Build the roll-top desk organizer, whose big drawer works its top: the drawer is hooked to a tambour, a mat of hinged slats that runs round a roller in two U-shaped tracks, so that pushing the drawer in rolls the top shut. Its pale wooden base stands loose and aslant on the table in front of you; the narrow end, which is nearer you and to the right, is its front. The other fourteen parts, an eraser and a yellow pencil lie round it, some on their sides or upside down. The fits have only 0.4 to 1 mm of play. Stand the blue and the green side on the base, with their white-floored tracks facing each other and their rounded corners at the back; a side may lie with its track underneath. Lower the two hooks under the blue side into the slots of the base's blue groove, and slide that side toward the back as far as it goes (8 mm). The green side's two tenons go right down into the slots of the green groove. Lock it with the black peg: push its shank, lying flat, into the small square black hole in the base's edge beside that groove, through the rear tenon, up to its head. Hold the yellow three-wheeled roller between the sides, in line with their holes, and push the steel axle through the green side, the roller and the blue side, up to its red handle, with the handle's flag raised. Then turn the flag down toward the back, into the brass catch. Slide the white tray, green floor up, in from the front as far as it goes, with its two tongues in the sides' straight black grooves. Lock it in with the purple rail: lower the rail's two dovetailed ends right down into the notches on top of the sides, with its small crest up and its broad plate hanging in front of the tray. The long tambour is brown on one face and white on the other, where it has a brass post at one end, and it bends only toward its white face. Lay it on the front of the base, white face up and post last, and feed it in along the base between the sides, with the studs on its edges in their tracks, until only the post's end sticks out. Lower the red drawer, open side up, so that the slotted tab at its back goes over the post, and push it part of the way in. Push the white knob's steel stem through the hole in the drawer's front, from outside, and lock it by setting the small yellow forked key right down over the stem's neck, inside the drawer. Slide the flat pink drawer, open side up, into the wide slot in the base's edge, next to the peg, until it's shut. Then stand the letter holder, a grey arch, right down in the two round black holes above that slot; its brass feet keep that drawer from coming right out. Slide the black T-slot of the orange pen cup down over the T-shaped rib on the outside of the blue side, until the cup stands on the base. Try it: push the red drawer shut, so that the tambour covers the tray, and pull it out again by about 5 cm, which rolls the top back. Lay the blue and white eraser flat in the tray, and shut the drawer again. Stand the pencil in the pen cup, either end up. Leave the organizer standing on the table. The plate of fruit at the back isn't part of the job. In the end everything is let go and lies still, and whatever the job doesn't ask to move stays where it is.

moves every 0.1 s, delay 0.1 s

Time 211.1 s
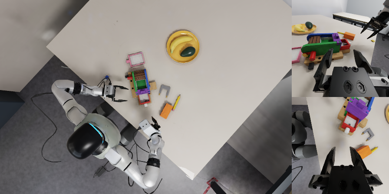C588 R504809232473577558578482560043e502756163 L475808267597523487488497401060e390778274

R509502472491484485500 L498505504
R510503471490485484500 L499502504
R510503471490485484500 L499500504
R509503470490484485500 L499499503
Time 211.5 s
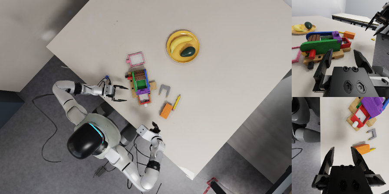C588 R505809222478587544558476578048e499749162 L475810268597521486486498401060e390780273

R509503469490484486500 L499498503
R509503469490484486500 L499498503
R510504468490485485500 L500498503
R510503469490485485500 L500499502
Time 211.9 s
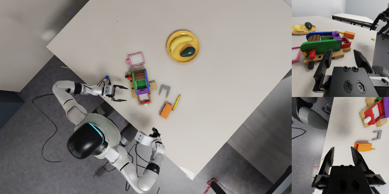C588 R507809213486594531537476590048e497742162 L474810268597521486486499401060e390780273

R509504469490485485500
R508505471490485486500
R508506471490485486500
R508506471490485486500
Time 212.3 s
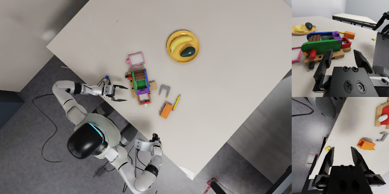C588 R509810204498598521515480597048e494737163 L474810268597521487486499401060e390779273

R508508471489485486500
R508509472489485486500
R509511474489485486500
R509511476490486486500
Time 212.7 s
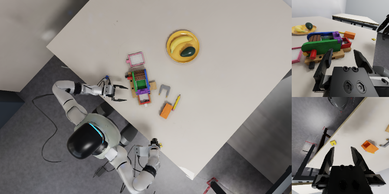C588 R511813197511599511493489599048e492734163 L474809268597521487487499401060e390779273

R507509481492490490500e499503496
R507508484493492491500e499505495
R505509486493493492500
R503511483492494493500
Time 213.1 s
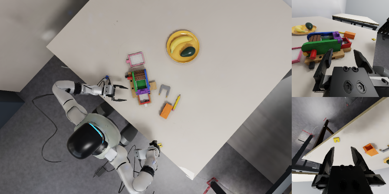C588 R512815194520598509480495598048e492735163 L474809268597521487487500401060e390779273

R503507488495496494500
R503507490496498497500
R503508491497500499500
R503510490497501499500
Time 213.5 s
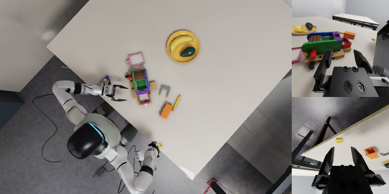C588 R512818192524597507474500597048e492736162 L474809268597521487487500401060e390779273

R505508489497501498500
R504505490497501498500
R503503491497501499500
R502502491497502500500
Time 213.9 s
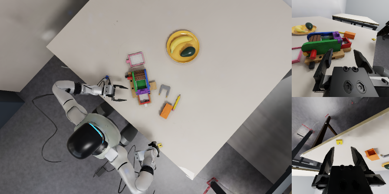C588 R513820192525597507473500596048e493737162 L474809268597521487487500401060e390779273

R502502491497502500500
R502502491497502500500
R501501493
R501501496
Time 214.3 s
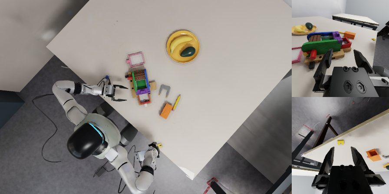C588 R513820191525597505474502597048e494738162 L474809268597521487487500401060e390779273

R501500498
hold
hold
hold
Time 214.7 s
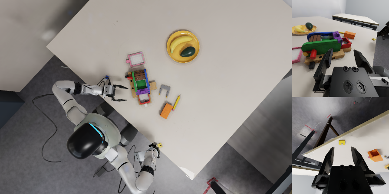C588 R513820190525597504475503597048e494738162 L474809268597521487487500401060e390779273

R503508500500497500493
R507515501500494499493
R509521502500494499488
R509522502500495499491
R507518501500497499495
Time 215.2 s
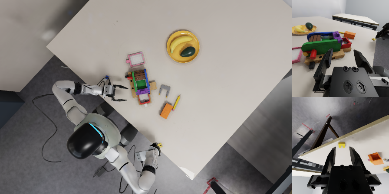C588 R515827191525597506470502595035e497744161 L474809268597521487487500401060e390779273

R505513499
R503508499
R502505500
R502502500500500499466
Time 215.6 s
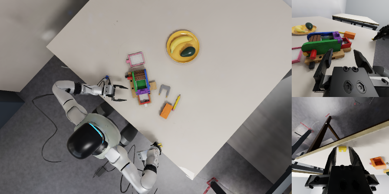C588 R516830190525597506469502595034e498748161 L474809268597521487487500401060e390779273

R501502501500500499467
R499501502501500500478
R499500502501500500478
R499501502501500501478
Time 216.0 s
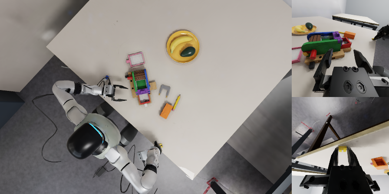C588 R517830190526596505469503595023e498747161 L474809268597521487487500401060e390779273

R498491503
R497481504
R497477509504503505490
R494481514507506510490
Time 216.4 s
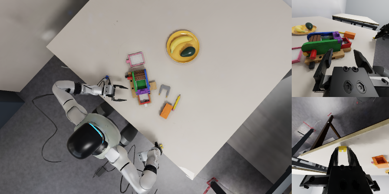C588 R517826189525597504471504595023e497745161 L474809268597521487487500401060e390779273

R492484518510510514490
R494483519510513515490
R493484523511514516490
R493484525510514517490
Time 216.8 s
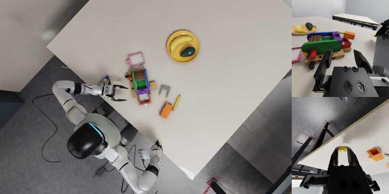C588 R515820195510599512484490598023e497743161 L474809268597521487487500401060e390779273

R492486527510514517490
R492486529511514517490
R492487530511514517490
R492487532511514516490
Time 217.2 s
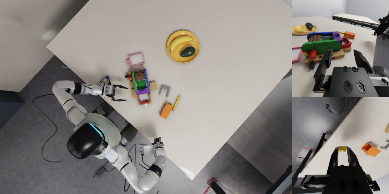C588 R512817202494598519502481598023e498745162 L474809268597521487487500401060e390779273

R492486534512514516490
R492486534512514516490
R493487535511514516490
R493487536511514516490
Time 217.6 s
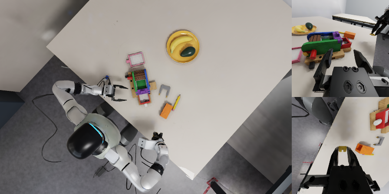C588 R509814212479592532523473594023e500750162 L474809268597521487487500401060e390779273

R492486536511514516490
R492486536511515515490
R492485536511515515490
R491485537512514516490
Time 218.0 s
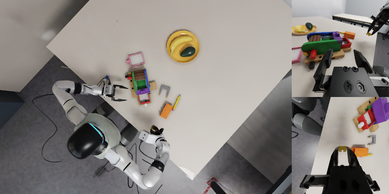C588 R507811222469584545544471585023e502754163 L474809268597521487487500401060e390779273

R491484538512514516490
R492484537512514516490
R492484536512514516490
R492485535512513516490
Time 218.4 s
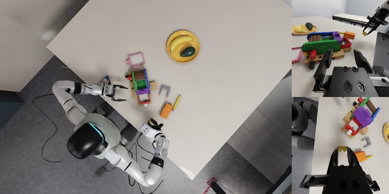C588 R504808233463571559564473572023e504759165 L474809268597521487487500401060e390779273

R492485535512513516490
R492485534512513515490
R492486532512514515490
R492488530512514516490
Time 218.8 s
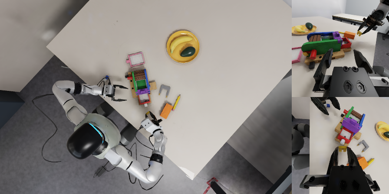C588 R502806244462555575581480555023e505765167 L474809268597521487487500401060e390779273

R493491528511514517490e499524505
R493493527511513516490
R496493525512513515490
R498493522512512513490
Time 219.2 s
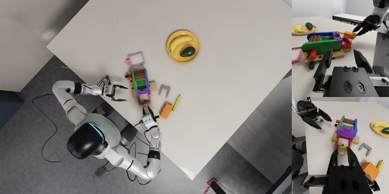C588 R499807251465541584591492541023e504772169 L474809268597521487487500401060e390779273

R501494516509510509490
R501495512507507507490
R500497510506505506490
R499498510506505506490
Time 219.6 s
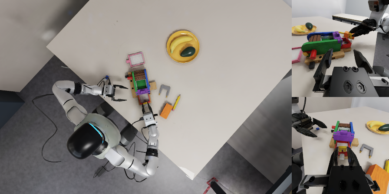C588 R499808255471530591595501530023e503779170 L474809268597521487487500401060e390779273

R500497508505504504490
R500497506504502502490
R500498506504501500490
R499499506503500500490
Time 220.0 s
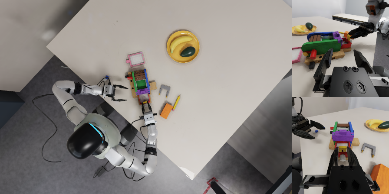C588 R499810256474527593596505526023e501781171 L474809268597521487487500401060e390779273

R499497505503500499490
R499495504
R499494503
R499494503
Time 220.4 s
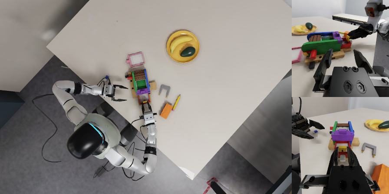C588 R499811257474527593597504526023e501782171 L474809268597521487487500401060e390779273

R499494503
R499494503
R499495503
R499495503
R500495502
R500497501
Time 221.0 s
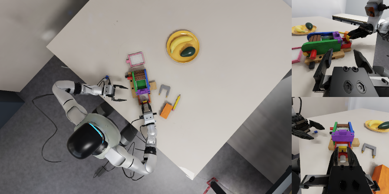C588 R499810257474526593597504526023e501783171 L474809268597521487487500401060e390779273

R500498501
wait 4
R502499500501501500490
R504498500503502500490
R503500499
R501505498500501501490
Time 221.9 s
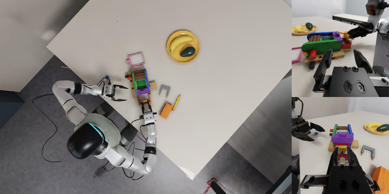C588 R500809258475523594597502525023e501783172 L474809268597521487487500401060e390779273

R500508498
R500509498
R500510498
R499511498
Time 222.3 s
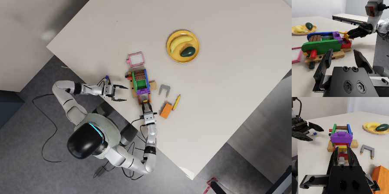C588 R500810258476522594597503524023e500784172 L474809268597521487487500401060e390779273

R499512498
R499512497
R499512497
R499511497
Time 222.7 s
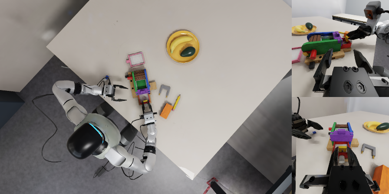C588 R500812258476522594597503524023e500785173 L474809268597521487487500401060e390779273

R499509498
R499507497
R499506497
R499505497
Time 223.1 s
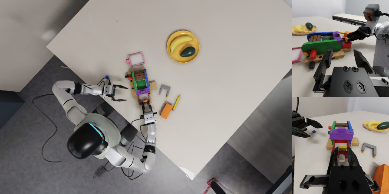C588 R500813258476522594597502524023e499786173 L474809268597521487487500401060e390779273

R499505498
R499504498
R499504498
R500503498
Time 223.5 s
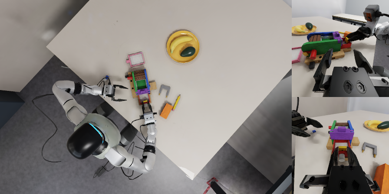C588 R500814257475523594597503525023e499786173 L474809268597521487487500401060e390779273

R500502499
hold
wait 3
R500500500500500500514 L499496508499498502500
R500500500500500500508 L497492516499495503500
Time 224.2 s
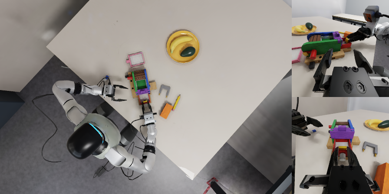C588 R500814257475523594597503524024e499786172 L474809268597522487487500401060e389778273

R501494494500500500505 L495489528499492504493
R502488489 L494489536499491504493
R502486490 L495492531499492503495
R501480493 L494495533499493503495
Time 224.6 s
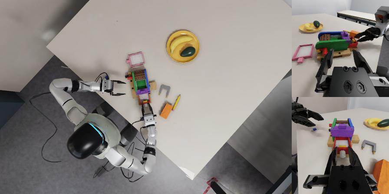C588 R500814254476526594597503525030e500784170 L472807277596527495495500400054e388773275

R500478493 L492497537499493503500
R500476491502499501500 L490497542500492504500
R490479497501497502500 L490498543500491503500
R481481501500496502500 L490500544500491503500
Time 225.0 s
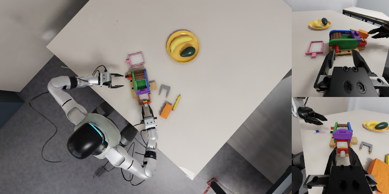C588 R500807251474525593597503526030e500778167 L468807290595532503504498400050e388769276

R474484503499495502500 L489502544500492503500
R477495503499496501507 L490506544500492504500
R480507503499496500508 L492510545500491504500
R484513503499497499505 L493512543500491504500
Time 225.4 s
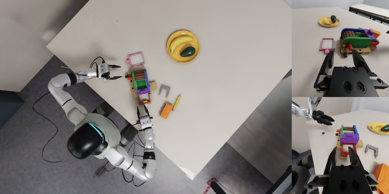C588 R492805252469526591595506531036e501777166 L465810304593536511512498401050e390770276

R489512502499497499509 L496516536500491504500
R496510501499499499508 L499516529501493504500
R499508500 L501516522501494503500
R499505500 L500515518501496503500
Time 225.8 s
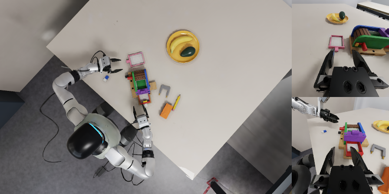C588 R489809252467527590594505533044e500780167 L465815313590539517520498402050e393774277

R499503500 L499509512501497502500
L500507510
L501506509501498502500
L503506509
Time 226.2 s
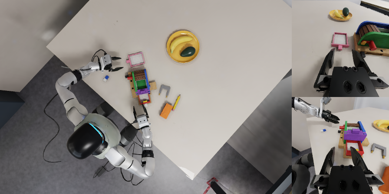C588 R489810252468528590594505532045e500780167 L465819316589541520523498403050e395777278

L502505508
L501504506
L502504506
L504504506
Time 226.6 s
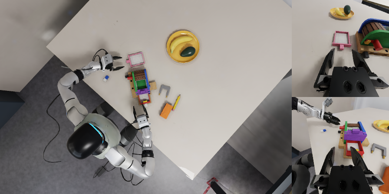C588 R489810252467527591594505533045e500780167 L466821317588542521524498403050e397779278

L503502505
L501500505
L500498504
L501497504
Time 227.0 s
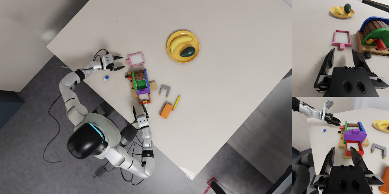C588 R489810252467527591594505533045e500780167 L467823318588543521524498403050e398780278

L501497503
L501497503
L501497503
L501498502
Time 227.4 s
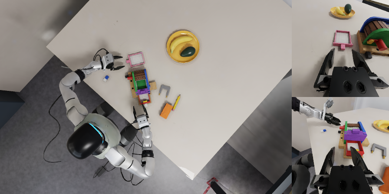C588 R489810252467527591594505533045e500780167 L467822318588542521524499403050e398780278

hold
hold
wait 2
L506505501501500500490
L511511501501500500490
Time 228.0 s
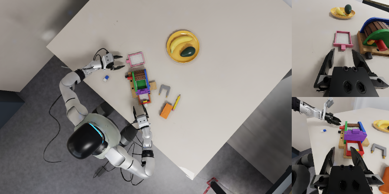C588 R489810252467527591594505533045e500780167 L467822319588542521524499403048e399781278

L514517502501500501488
L512519503500499502493
L508515503
L504512503
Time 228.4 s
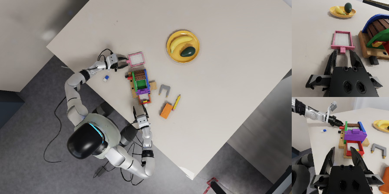C588 R489810252467527591594505533045e500780167 L473827319588542522524499403034e405785278

L502507502
L502505500
L501503500501501500467
L501502499500501500467
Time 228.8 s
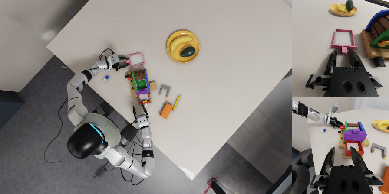C588 R489810252467527591594505533045e500780167 L473829320588542522524500403020e407787278

L500501499500501500481
L500501499500500501486
L500501499500500500486
L500501499500500500486
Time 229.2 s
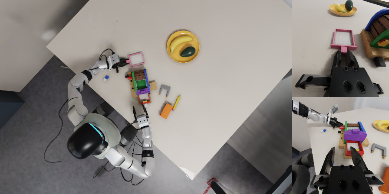C588 R489810252467527591594505533045e500780167 L474829320588542522524500403016e407787278

L498491500
L496482500
L486474502501500501490
L479471503502498501490
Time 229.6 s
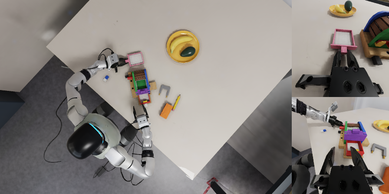C588 R489810252467527591594505533045e500780167 L471825320587544521522502403016e402782278

L465466505504497501490
L457463502506497501490
L458468496506498500490
L467472490506499498490
